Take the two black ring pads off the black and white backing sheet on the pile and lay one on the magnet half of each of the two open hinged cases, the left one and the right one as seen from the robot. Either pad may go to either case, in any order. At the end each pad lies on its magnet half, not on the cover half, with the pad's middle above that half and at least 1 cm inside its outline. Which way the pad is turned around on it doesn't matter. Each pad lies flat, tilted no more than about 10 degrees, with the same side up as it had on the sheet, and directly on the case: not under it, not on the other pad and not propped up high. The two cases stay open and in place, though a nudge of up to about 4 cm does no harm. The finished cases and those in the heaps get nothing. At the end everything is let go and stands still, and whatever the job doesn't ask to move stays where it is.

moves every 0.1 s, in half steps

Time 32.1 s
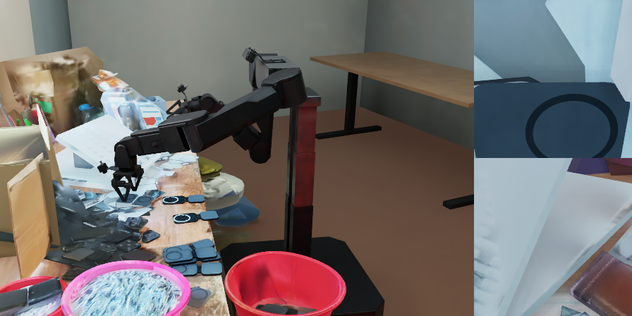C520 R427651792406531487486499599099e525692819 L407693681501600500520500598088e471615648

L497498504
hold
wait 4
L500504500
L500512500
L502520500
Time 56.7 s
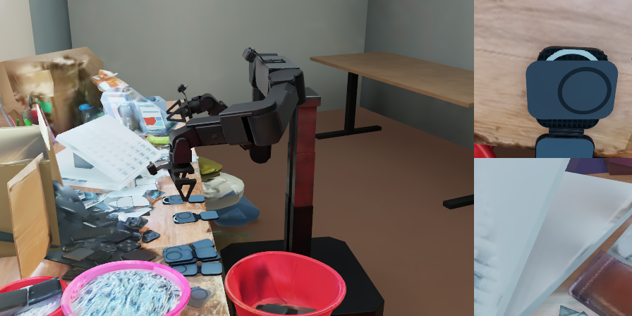C520 R428651793406531487486499599099e525692819 L458674643501600499470501596094e520597613

hold
hold
hold
hold
hold
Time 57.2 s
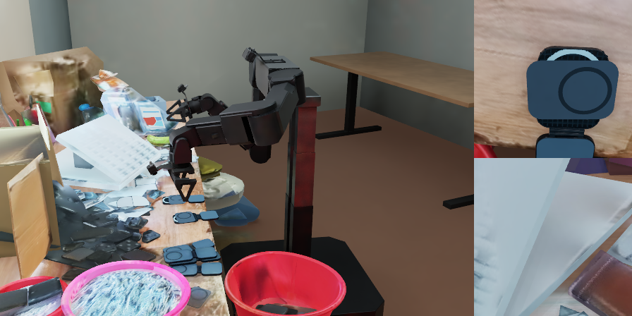C520 R428651793406531487486499599099e525692819 L458674643501600499470501595094e520597613

done
